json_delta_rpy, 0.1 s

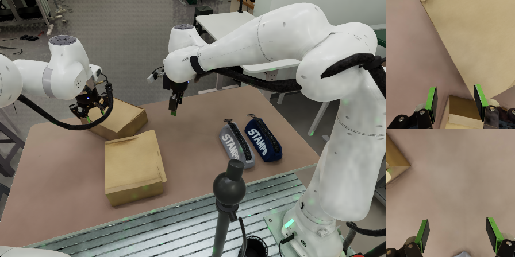R 517 -63 142, 5 11 -99, 86 -52 -2, 78. L 548 261 157, 21 3 -98, 32 -95 4, 51. Camera -216 87 741, 69 -21 -69, -29 -96 0

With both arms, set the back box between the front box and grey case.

{"right": {"position": {"x": 16.9, "y": 19.4, "z": 0.7}, "rotation": {"roll": 0.2, "pitch": -0.3, "yaw": 4.6}, "grip": 0.94}, "left": {"position": {"x": 13.0, "y": 11.5, "z": -2.7}, "rotation": {"roll": -0.7, "pitch": 1.0, "yaw": 6.7}, "grip": 0.60}}
